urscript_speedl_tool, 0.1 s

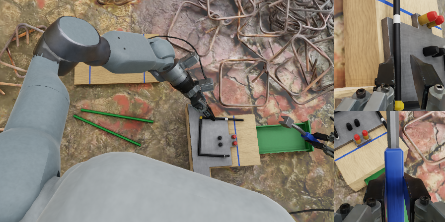R 415 907 89, -60 74 31, 46 0 89, 16. L 159 1069 179, 62 53 -58, -5 -71 -71, 18. Camera 1174, 0 98 18, 100 0 0

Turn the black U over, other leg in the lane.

speedl(in_tool([0.000, 0.000, 0.000, 0.00, 0.00, 0.00]), a=5) # right
rq_move(255) # right
speedl(in_tool([0.000, 0.000, 0.000, 0.00, 0.00, 0.00]), a=5) # left
rq_move(208) # left
